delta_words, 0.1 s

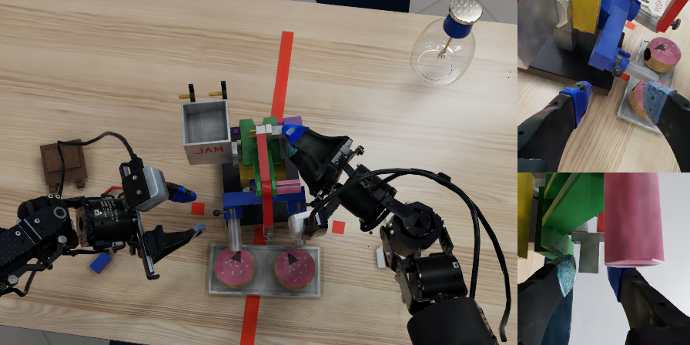R 35 720 296, -77 -1 64, 0 -100 -1, 25. L -84 789 211, 86 46 22, 31 -15 -94, 44. Camera 895, 0 95 32, 100 0 0

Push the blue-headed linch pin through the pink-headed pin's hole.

R right 0 open 1 L left 19 down 9 near 2 tipnear 4 ccw 2 tipleft 8 open 1
